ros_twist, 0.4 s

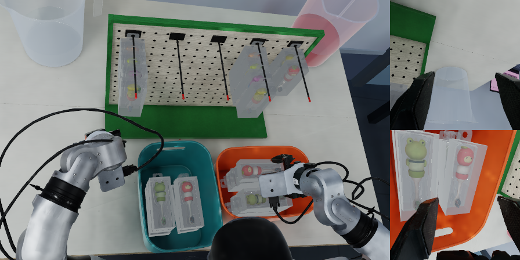R 245 -182 199, 38 10 -92, 89 21 40, 60. L 308 229 214, 43 17 -89, -36 93 1, 60. Camera 8 211 978, 39 -24 -89, -7 -97 23

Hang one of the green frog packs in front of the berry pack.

right_twist: {linear: {x: -0.061, y: 0.026, z: -0.026}, angular: {x: 0.25, y: 0.55, z: -0.25}}
right_gripper: {position: 0.060}
left_twist: {linear: {x: 0.000, y: 0.000, z: 0.000}, angular: {x: 0.00, y: 0.00, z: 0.00}}
left_gripper: {position: 0.060}
